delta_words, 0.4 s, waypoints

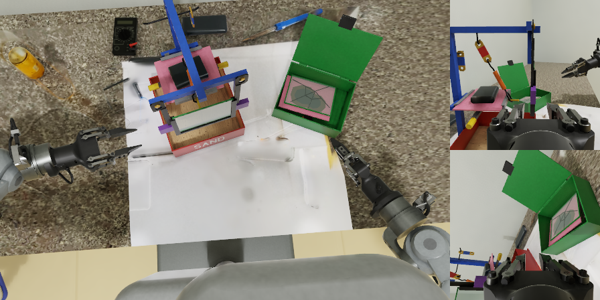R 264 861 229, -46 35 82, 40 90 -17, 25. L -205 805 226, 93 17 32, 33 -2 -95, 39. Camera 1044, 0 97 24, 100 0 0

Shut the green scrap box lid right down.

R right 35 up 39 away 104 tipaway 9 ccw 17 tipright 19 open 1 L right 0 open 1
